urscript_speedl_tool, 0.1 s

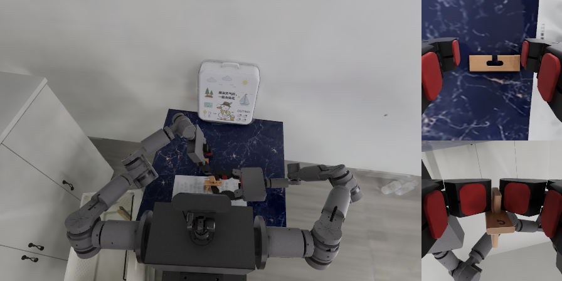R -5 1182 476, -100 5 -1, 1 -17 -98, 1. L -1 1302 668, 31 95 0, -7 2 -100, 106. Camera 1333, 1 84 54, 100 -1 0

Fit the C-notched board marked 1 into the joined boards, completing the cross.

speedl(in_tool([0.000, 0.000, 0.000, 0.00, 0.00, 0.00]), a=5) # right
rq_move(254) # right
speedl(in_tool([0.018, 0.016, 0.000, 0.00, -0.06, -0.04]), a=5) # left
rq_move(0) # left
